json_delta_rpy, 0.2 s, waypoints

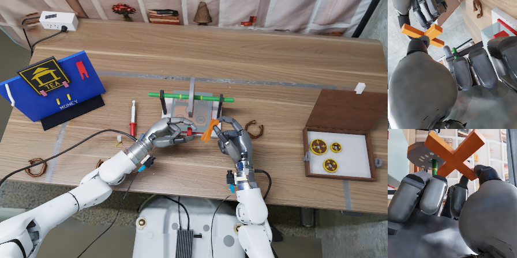R 478 -67 206, 38 86 35, -89 22 41, 14, tips -56 -152 229, -56 -177 229, -28 -136 138, -7 -141 132, 7 -153 121. L 467 6 149, -19 -98 3, 90 -19 -39, 31, tips -65 147 221, -65 188 221, -32 148 126, -15 158 120, 5 161 111. Camera 110 -17 1036, 39 2 -92, 5 -100 0

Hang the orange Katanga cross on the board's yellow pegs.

{"right": {"position": {"x": -0.3, "y": 1.6, "z": 2.0}, "rotation": {"roll": 0.5, "pitch": -0.1, "yaw": 0.3}, "grip": 0.00, "thumb": {"thumb_x": -0.1, "thumb_y": 0.2, "thumb_z": 0.1}, "index": {"index_x": -0.3, "index_y": -0.6, "index_z": 0.2}}, "left": {"position": {"x": 0.2, "y": 0.1, "z": 0.4}, "grip": 0.36, "thumb": {"thumb_x": 0.4, "thumb_y": 0.8, "thumb_z": -0.2}, "index": {"index_x": 0.5, "index_y": -1.1, "index_z": -0.2}}}
